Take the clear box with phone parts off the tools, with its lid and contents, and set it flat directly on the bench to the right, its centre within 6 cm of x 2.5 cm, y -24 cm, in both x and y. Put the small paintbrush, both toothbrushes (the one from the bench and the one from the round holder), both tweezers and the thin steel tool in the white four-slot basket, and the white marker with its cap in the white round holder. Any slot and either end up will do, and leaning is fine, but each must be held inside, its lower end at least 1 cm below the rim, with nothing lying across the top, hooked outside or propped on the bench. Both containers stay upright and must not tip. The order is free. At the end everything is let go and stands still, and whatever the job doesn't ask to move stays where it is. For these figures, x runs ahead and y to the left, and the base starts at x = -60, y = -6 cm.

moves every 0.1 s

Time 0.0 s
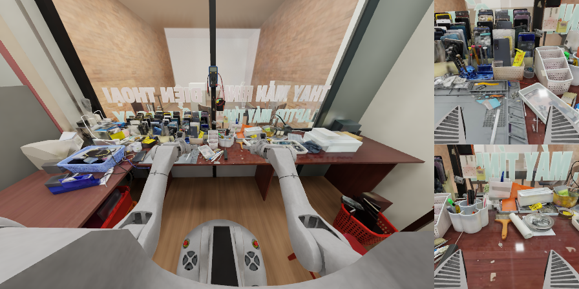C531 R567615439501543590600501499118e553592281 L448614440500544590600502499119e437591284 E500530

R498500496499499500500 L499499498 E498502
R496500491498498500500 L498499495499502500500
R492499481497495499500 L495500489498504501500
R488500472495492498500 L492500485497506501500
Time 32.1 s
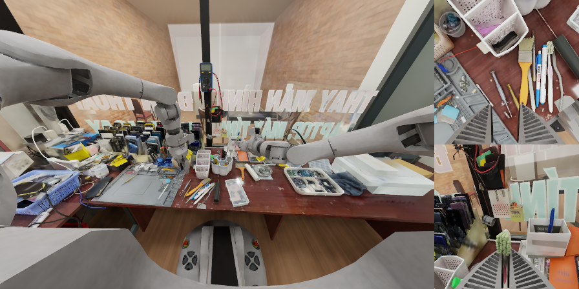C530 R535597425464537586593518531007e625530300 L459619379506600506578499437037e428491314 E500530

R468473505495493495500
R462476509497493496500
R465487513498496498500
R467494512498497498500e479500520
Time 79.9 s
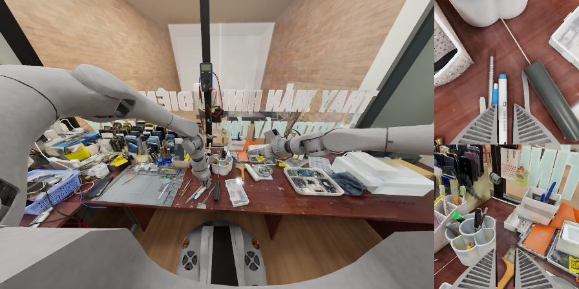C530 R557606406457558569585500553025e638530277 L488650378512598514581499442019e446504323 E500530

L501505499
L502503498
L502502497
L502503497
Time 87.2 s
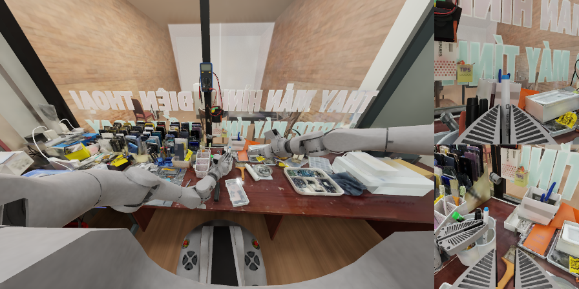C530 R557606406457558569585500553025e638530278 L526622427544498590589496456011e453564313 E500530

L502506497
L502504497
L502504497
L502504498
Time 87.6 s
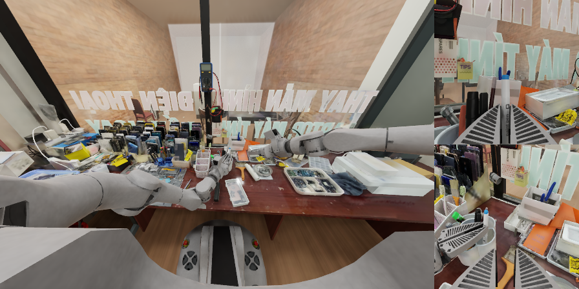C530 R557606406457558569585500553025e638530278 L525625426544498590589496456011e455566312 E500530

L502503498
L502501498
L502499498
L502499498
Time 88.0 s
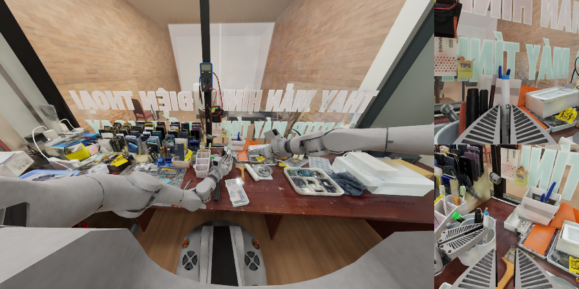C530 R557606406457558569585500553025e638530278 L526625426544498590589496456011e456567311 E500530

L502499498
L502499498
L502499499
hold
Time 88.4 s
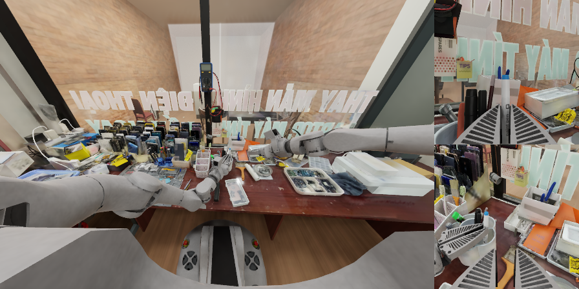C530 R557606406457558569585500553025e638530278 L526625426545498589589496455011e456567311 E500530

hold
hold
hold
L500500500500500500514
L500500500500500500511
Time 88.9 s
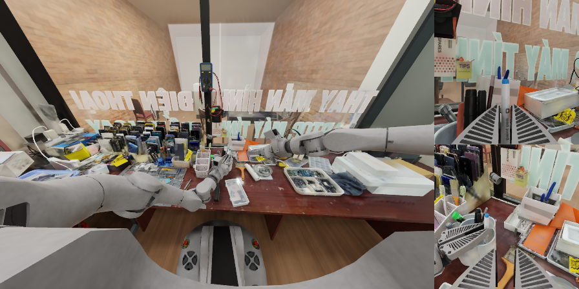C530 R557606406457558569585500553025e638530278 L526625426545498589589496455015e456567311 E500530

L500500500500500500506
hold
hold
hold
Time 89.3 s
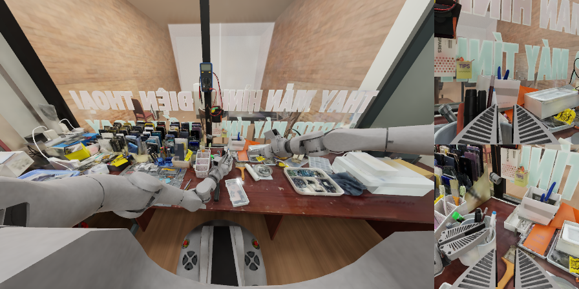C530 R557606406457558569585500553025e638530278 L526625426545498589589496455020e455566312 E500530

L497499493498500501500
L493497486496500502500
L486493480494501504500
L482490475493501506500
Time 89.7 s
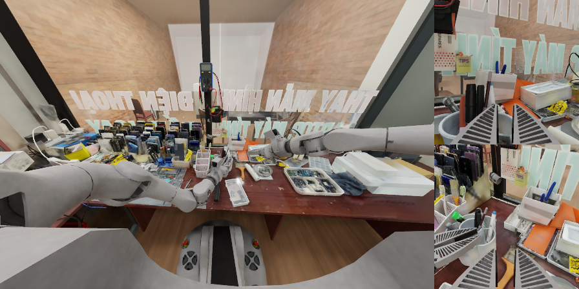C530 R557606406457558569585500553025e638530278 L524625417546506589589495454020e445558315 E500530

L482488478493501505500
L483487478493501505500
L481489474493501506500
L481488473493502506500
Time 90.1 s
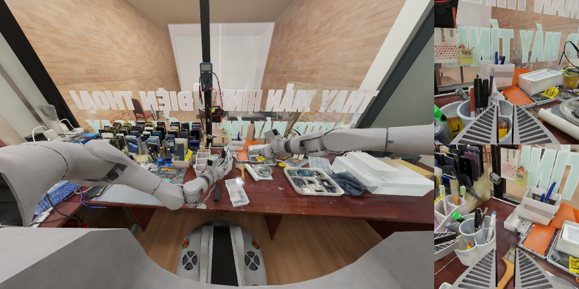C530 R557606406457558569585500553025e638530278 L518622405547520586588496453020e431543317 E500530

L480492474491502508495
L478495476488502509495
L479502486487502510500
L481507495487503511500
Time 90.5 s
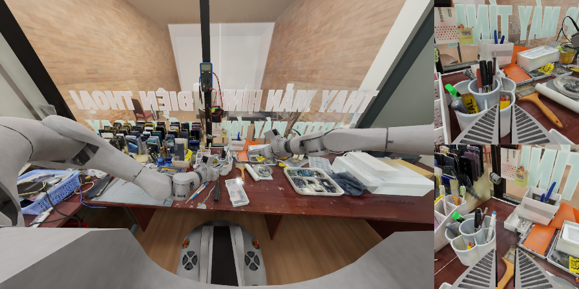C530 R557606406457558569585500553025e638530278 L510624396546541579587498450015e420527316 E500530

L482512498486503511500
L483513498486503511500
L484514498486504511500
L483515497486504511500
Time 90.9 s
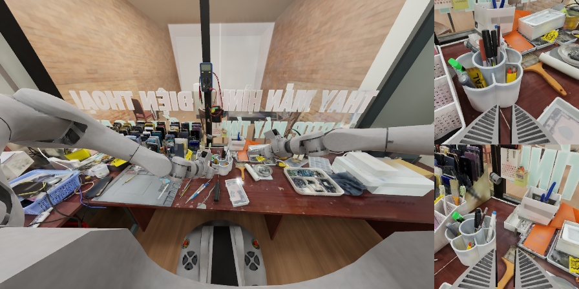C530 R557606406457558569585500553025e638530278 L503632394542564565585499447015e420513315 E500530

L483514499486504511500
L484515499486504511500
L484514499486504511500
L485513498488504510500
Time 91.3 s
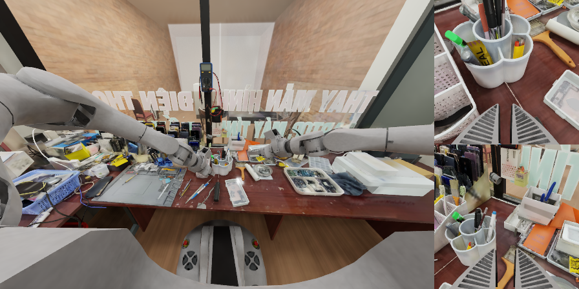C530 R557606406457558569585500553025e638530278 L497639393534581547582499443015e426505317 E500530

L489509499492503508500
L491508499493502506500
L492508498493502505500
L493507499494501505500
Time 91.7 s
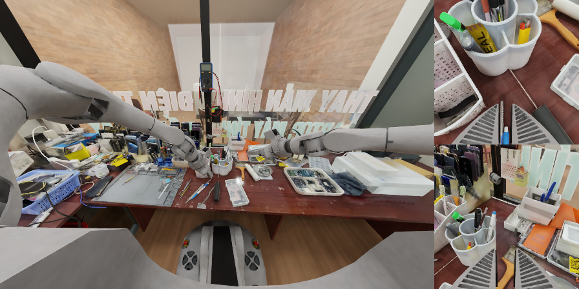C530 R557606406457558569585500553025e638530278 L494643393529588538581499441015e433503320 E500530

L494505498495501504500
L495505497496501504500
L496504498497501503500
L497504497496501502500
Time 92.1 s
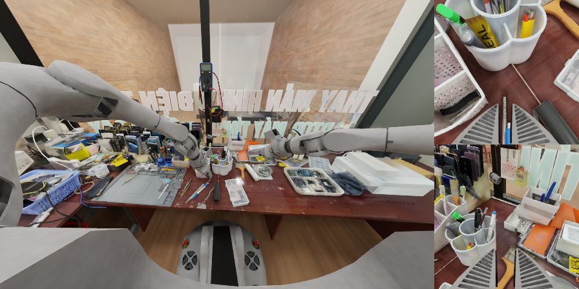C530 R557606406457558569585500553025e638530278 L492644393526591533580499440015e437502321 E500530

L495506497496501503500
L495505497496501503500
L497503497497501502500
L498502498
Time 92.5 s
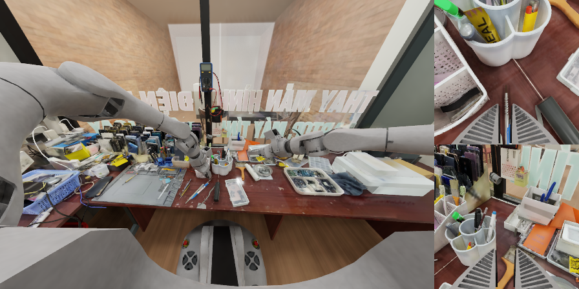C530 R557606406457558569585500553025e638530278 L491645393523593529579499439015e440503322 E500530

L499501498
L499501498
L499501498
L499501498
hold
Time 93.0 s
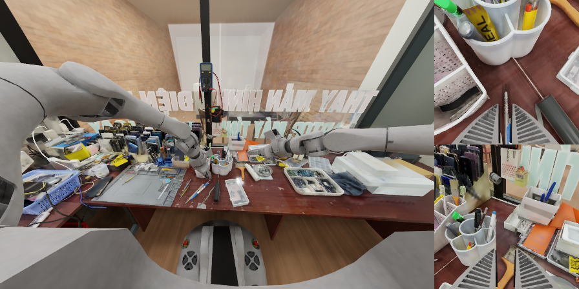C530 R557606406457558569585500553025e638530278 L491646392523593528579499439015e440503322 E500530

hold
hold
L500501499498500501500
L499503498496500503500
L499503498496500504500
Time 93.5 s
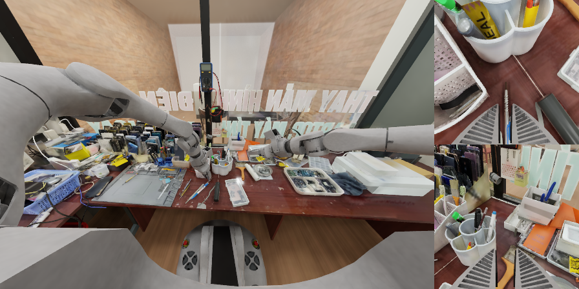C530 R557606406457558569585500553025e638530278 L491646392521595525579499439015e443503322 E500530

L499503497496501504500
L500505498497501502500
L502506500
L502509501
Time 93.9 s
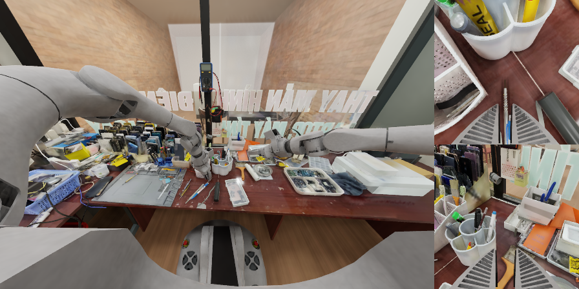C530 R557606406457558569585500553025e638530278 L491648391519596522579499439015e447505323 E500530

L502511502
L501509502
L501507503
L502504503
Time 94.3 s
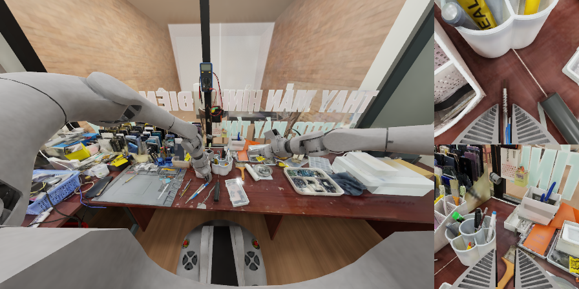C530 R557606406457558569585500553025e638530278 L491652392518596522579499439015e449507324 E500530

L501503503
L501502503
L501502503
L501502502
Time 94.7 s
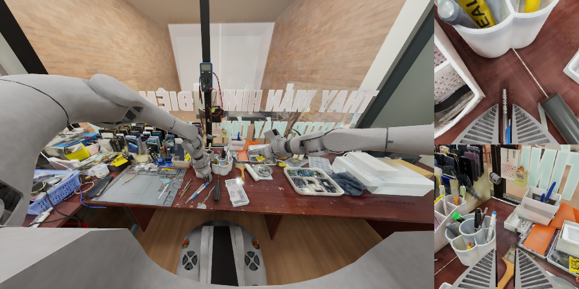C530 R557606406457558569585500553025e638530278 L491653392518596522579499439015e449508324 E500530

L501501502
L501501503
L501501503
L500501503
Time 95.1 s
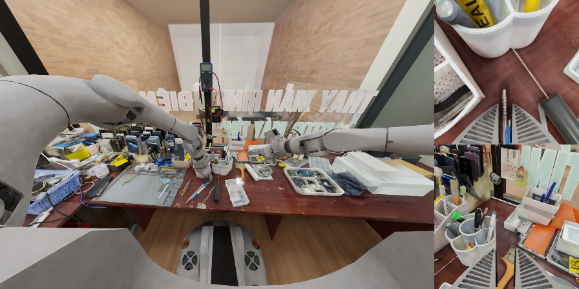C530 R557606406457558569585500553025e638530278 L492653392518596521579499439015e449508324 E500530

L500501502
L500501502501500500495
L500501502501500500495
L500501502500500500495
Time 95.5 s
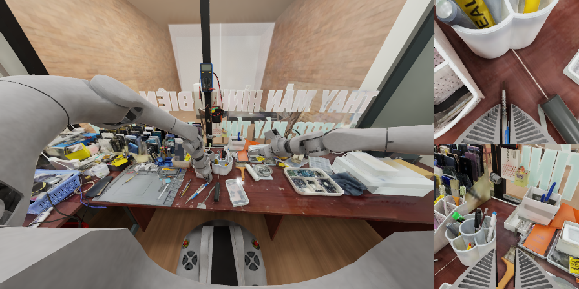C530 R557606406457558569585500553025e638530278 L492653392519596522579499439010e449508324 E500530

L499501502500500500495
L499501501500500500495
L499501500500500501495
L499501500500500500495
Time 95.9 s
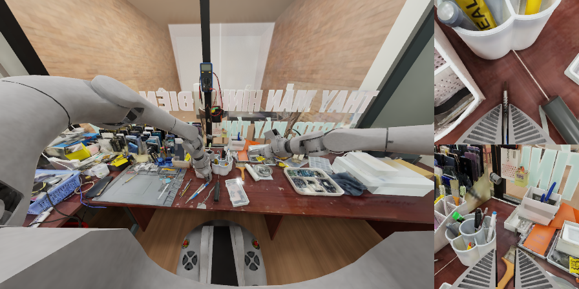C530 R557606406457558569585500553025e638530278 L492653393519596522579499439005e450509324 E500530

L499501500500500500495
L498498499500500500508
L498496499
L497487500
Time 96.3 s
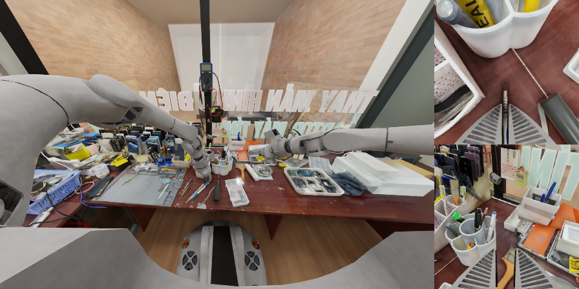C530 R557606406457558569585500553025e638530278 L492653392519596522579499438005e449508324 E500530

L496478500
L496478500
L497482501
L499489501
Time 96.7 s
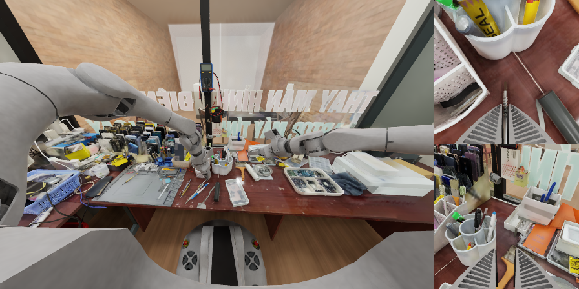C530 R557606406457558569585500553025e638530278 L490646392519596522579499438005e446503323 E500530

L500495501
L501498501
L501498501
L501498501
L501498501
L500498501
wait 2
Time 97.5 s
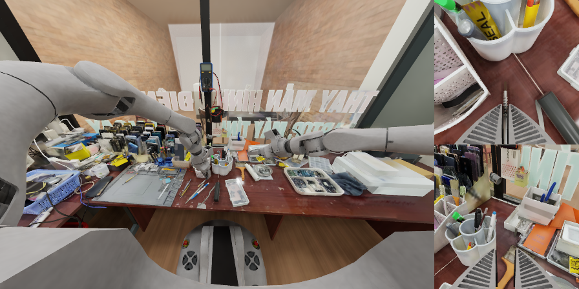C530 R557606406457558569585500553025e638530278 L490645392519596522579499439005e445502323 E500530

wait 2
L499496501502499499500
L499492502504499498500
L499483505508498495500
L496477507512497493500
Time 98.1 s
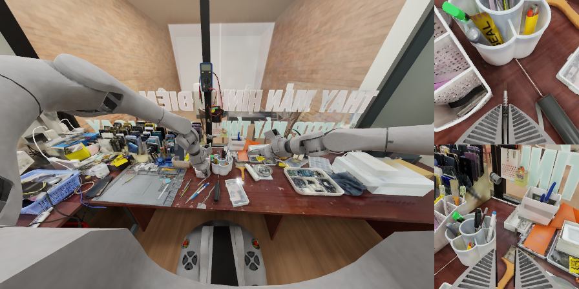C530 R557606406457558569585500553025e638530278 L489640392522593530580501440005e438499320 E500530

L495473507514497492500
L496471507514497491500
L497470508514496491500
L497471509515496491500
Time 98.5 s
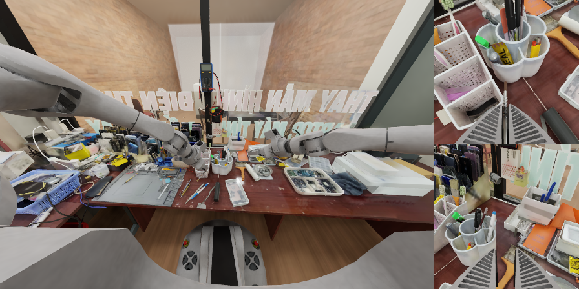C530 R557606406457558569585500553025e638530278 L487631395528584547582504444005e423497314 E500530

L498475510515497491500
L498479512514496490500
L499482513514496490500
L499486513513496491500
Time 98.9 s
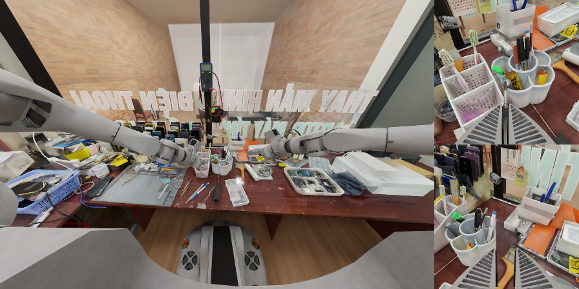C530 R557606406457558569585500553025e638530278 L486620401535565567586506449005e411503307 E500530

L499488512513497491500
L499488512514497491500
L498489512513496491500
L498490512513496491500
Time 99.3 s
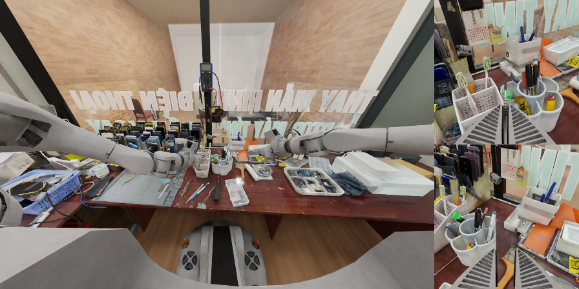C530 R557606406457558569585500553025e638530278 L486613407539545580589506454005e408512306 E500530

L497489513513497492500
L497490512513497492500
L498489512514496491500
L500491511513497491500
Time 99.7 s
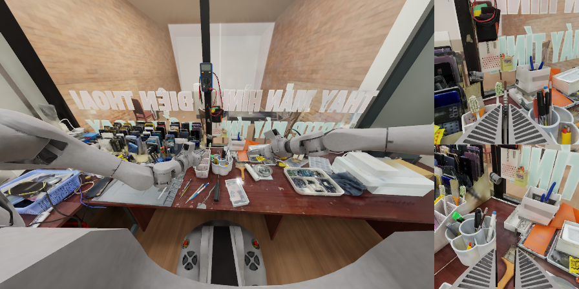C530 R557606406457558569585500553025e638530278 L484606414538523590591505460005e410524308 E500530

L500493510513498492500
L500491511513497492500
L501493512512497492500
L503494514511498493500
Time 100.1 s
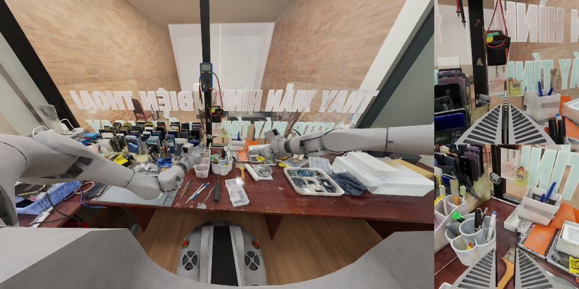C530 R557606406457558569585500553025e638530278 L483600421535501594594503465005e417537312 E500530

L506500520507499495500
L509505526504500497500
L508518517
L506532506
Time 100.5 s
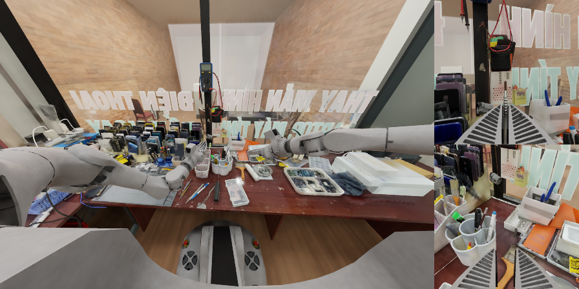C530 R557606406457558569585500553025e638530278 L484604430534494594594501466005e426548314 E500530

L503537497
L503532493
L502526493
L502518494
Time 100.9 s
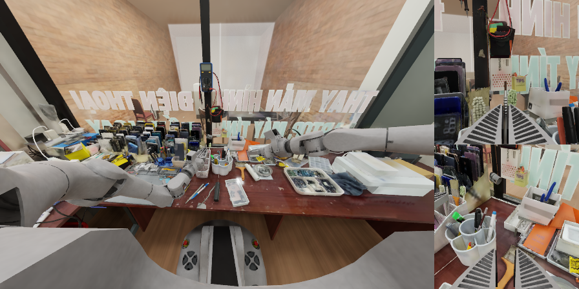C530 R557606406457558569585500553025e638530278 L484615429534494594594502466005e432557312 E500530

L502515495
L502512496
L502511496
L502509496
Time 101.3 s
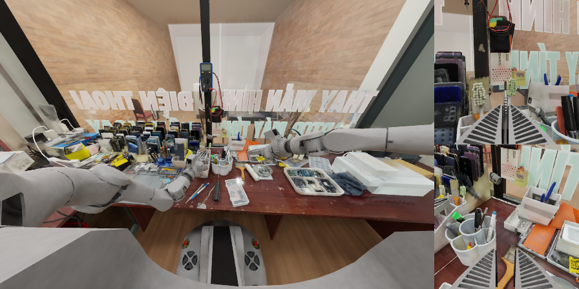C530 R557606406457558569585500553025e638530278 L484620429534495594594501466005e434561311 E500530

L502508496
L502507497
L502505497
L503505497e499508494
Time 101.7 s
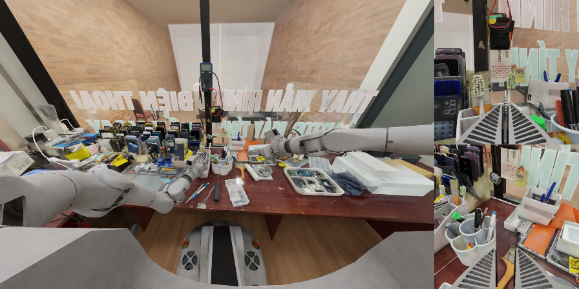C530 R557606406457558569585500553025e638530278 L484621429534494594594501466005e436564310 E500530

L502505497e499509494
L499512495
L501506496
L502502498
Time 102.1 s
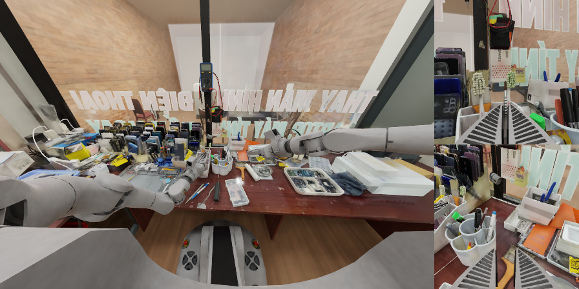C530 R557606406457558569585500553025e638530278 L484623428534494594594501466005e436566309 E500530

L502502498
L502502498
L502502498
L502502498
L502501499
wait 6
L500500500500500500514
